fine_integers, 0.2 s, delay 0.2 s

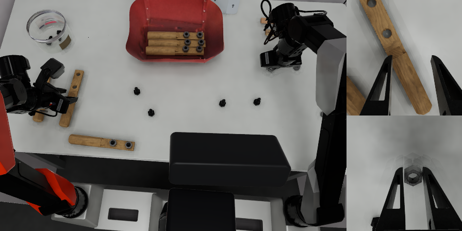R 425 -262 30, 19 2 -98, 9 -100 0, 19. L 285 357 58, 47 -37 -81, -53 -85 8, 42. Camera -41 48 800, 35 0 -94, 4 -100 1
42530,-26194,2986,-31169,-1379,-2986,1878,28478,35730,5809,26754,-7227,8368,4178

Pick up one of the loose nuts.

37132,-24275,2221,-31088,-1648,-3320,0,33341,35914,5626,29091,-1920,10478,4200
